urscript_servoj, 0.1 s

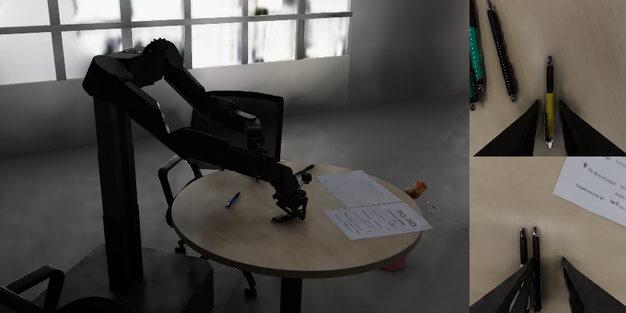R joints -60 5 34 -21 -8 46 40, 646 -113 16, 30 26 -92, 84 -53 12, 45. L joints 25 -38 -39 90 43 -33 -68, 400 197 13, 17 -30 -94, -88 -47 -1, 32. Camera 993 -1665 797, -32 88 -34, 94 34 0
servoj([-1.0418, 0.0868, 0.5997, -0.3602, -0.1325, 0.7970, 0.6995]) # right
rq_move(141) # right
servoj([0.4340, -0.6708, -0.6815, 1.5730, 0.7559, -0.5673, -1.1821]) # left
rq_move(174) # left

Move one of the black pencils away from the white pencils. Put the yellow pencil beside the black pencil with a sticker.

servoj([-1.0310, 0.0837, 0.6012, -0.3638, -0.1321, 0.7925, 0.7039]) # right
rq_move(255) # right
servoj([0.4358, -0.6652, -0.6883, 1.5606, 0.7563, -0.5674, -1.1836]) # left
rq_move(255) # left
